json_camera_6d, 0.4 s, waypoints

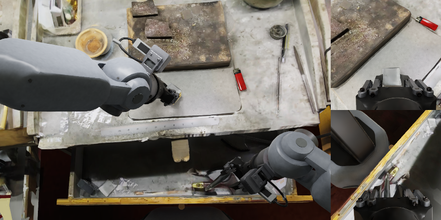R 176 204 922, -32 37 87, -64 -76 8, 41. L 16 -51 869, 33 0 95, 74 62 -25, 39. Camera 851, -6 -32 -95
{"right": {"position": [0.176, 0.204, 0.922], "rotation": [-0.697, 0.532, -0.480, -0.641, -0.763, 0.085], "gripper": 0.041}, "left": {"position": [0.016, -0.051, 0.869], "rotation": [0.586, -0.784, -0.205, 0.742, 0.621, -0.253], "gripper": 0.039}}

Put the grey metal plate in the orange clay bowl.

{"right": {"position": [0.174, 0.202, 0.918], "rotation": [-0.696, 0.534, -0.480, -0.641, -0.764, 0.080], "gripper": 0.042}, "left": {"position": [0.016, -0.051, 0.869], "rotation": [0.585, -0.785, -0.206, 0.741, 0.620, -0.258], "gripper": 0.000}}
